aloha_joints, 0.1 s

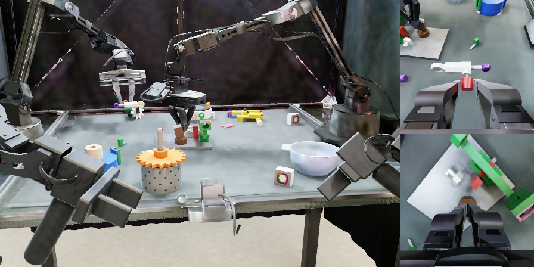R joints -5 34 -16 1 72 -46, 37 27 62, 0 -1 -100, -74 -67 1, 0. L joints 56 27 2 -30 100 144, 212 197 92, -75 -9 -66, -11 99 -1, 15. Camera -1022 106 369, 95 -11 -30, -12 -99 0
[0.970, 0.468, 0.037, -0.529, 1.748, 2.510, 0.24, -0.079, 0.588, -0.275, 0.011, 1.256, -0.811, 0.00]

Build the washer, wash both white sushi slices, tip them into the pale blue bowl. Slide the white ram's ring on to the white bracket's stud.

[0.970, 0.468, 0.037, -0.529, 1.748, 2.510, 0.00, -0.074, 0.597, -0.274, 0.021, 1.242, -0.626, 0.00]
